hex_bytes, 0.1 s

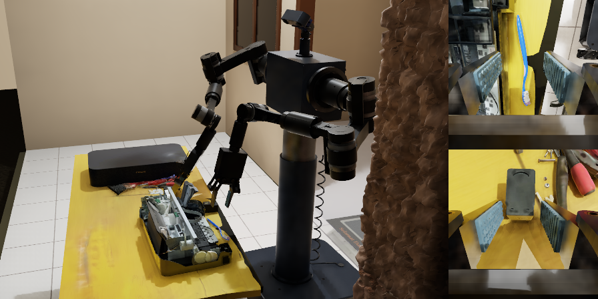R -201 841 1832, -49 87 12, 24 0 97, 42. L -15 780 1572, -24 97 -3, 91 23 33, 48. Camera 873, 0 34 94, 100 0 0

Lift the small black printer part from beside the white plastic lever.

8027FD80B8008008007E78097FB7F6800800800670
